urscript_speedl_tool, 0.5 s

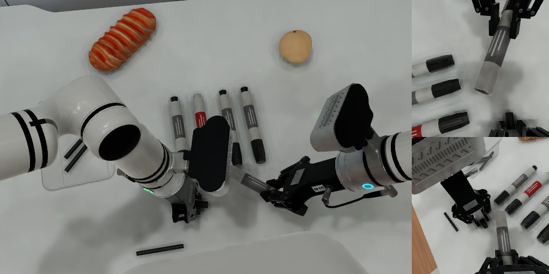R 100 691 186, -62 78 2, 44 33 84, 18. L -19 760 182, 26 97 -3, -10 0 -100, 21. Camera 774, 0 93 37, 100 0 0

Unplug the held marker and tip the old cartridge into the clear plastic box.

speedl(in_tool([0.066, -0.037, 0.039, 0.07, 0.11, 0.47]), a=5) # right
rq_move(255) # right
speedl(in_tool([-0.069, 0.033, -0.087, 0.03, 0.03, -0.10]), a=5) # left
rq_move(194) # left
